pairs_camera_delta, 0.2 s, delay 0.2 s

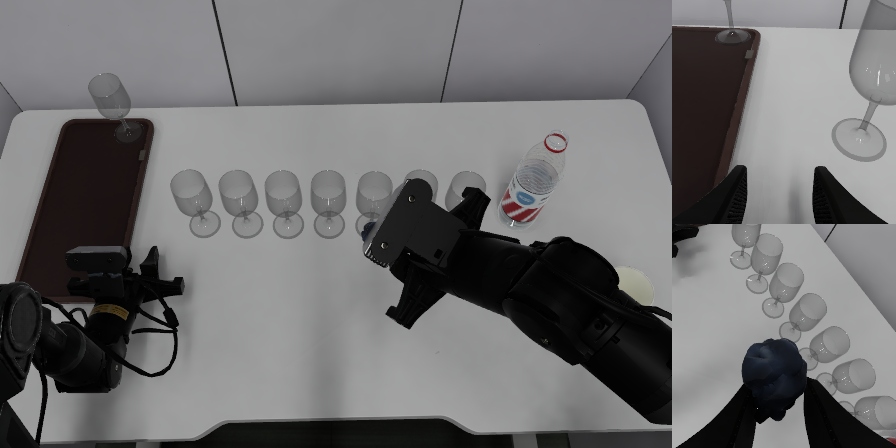R 65 20 600, -42 -14 90, 55 -82 13, 24. L -300 48 885, 1 -59 81, 100 0 -1, 35. Camera 866, 0 -47 -88

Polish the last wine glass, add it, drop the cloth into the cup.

R: position x=+0 y=+0 z=+0 rotation rx=+0.0 ry=+0.0 rz=+0.1 grip=-24 | L: position x=-73 y=-64 z=+8 rotation rx=+0.8 ry=-4.6 rz=-8.7 grip=+1
